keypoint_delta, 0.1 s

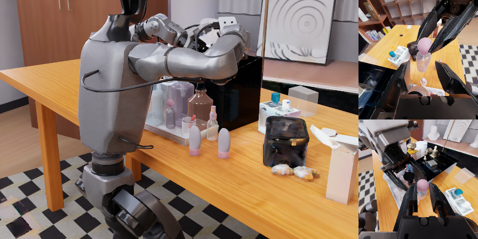R 125 260 1240, -13 39 91, 99 -3 16, 23. L 109 290 1262, 76 45 -47, -56 8 -82, 50. Camera 530, 0 35 94, 100 -1 0

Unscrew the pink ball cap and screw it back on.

R500500500511500502489500498 L488490507495502495500502502
